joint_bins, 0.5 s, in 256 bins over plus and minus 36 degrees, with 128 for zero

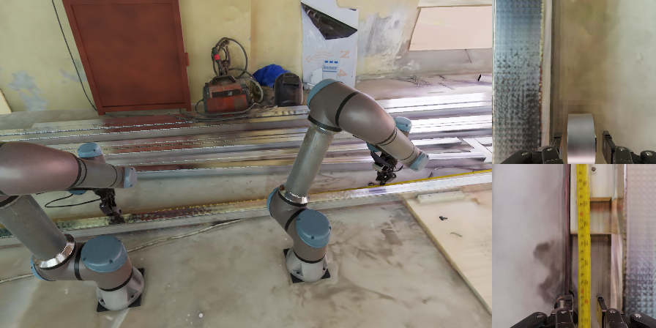R joints 22 -71 110 -129 -90 -157, 331 -784 64, 1 0 -100, -100 0 -1, 28. L joints 81 -98 141 -134 -90 81, 344 411 53, 0 0 -100, 100 0 0, 46. Camera -620 -10 1003, 77 -12 -62, -15 -99 0

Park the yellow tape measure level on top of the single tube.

128 130 129 125 128 128 79 128 131 129 124 128 128 135
